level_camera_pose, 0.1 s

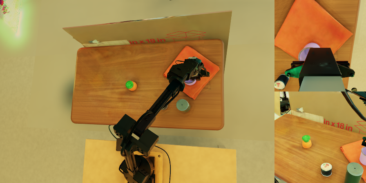R -52 833 182, 1 100 0, 100 -1 -7, 7. Camera 879, -30 94 16, 95 30 0
R487708296501600500600499493007

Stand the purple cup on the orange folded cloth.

R487708296501600500600499493000
